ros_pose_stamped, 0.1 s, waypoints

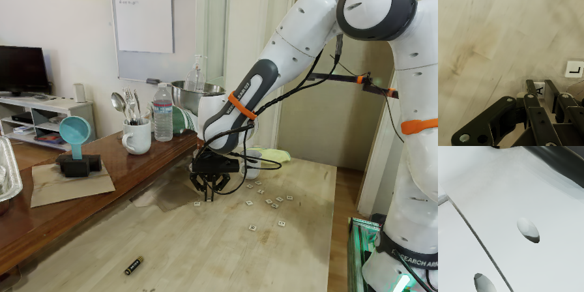R 536 -72 15, 1 -1 -100, 89 46 0, 17. Camera 223 634 518, 35 -86 -38, -92 -39 5
pose: {position: {x: 0.5359, y: -0.0716, z: 0.0154}, orientation: {x: 0.519, y: 0.855, z: -0.002, w: 0.005}}
gripper: {position: 0.0174}

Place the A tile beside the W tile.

pose: {position: {x: 0.5171, y: -0.0667, z: 0.0434}, orientation: {x: 0.386, y: 0.923, z: -0.002, w: 0.000}}
gripper: {position: 0.0000}
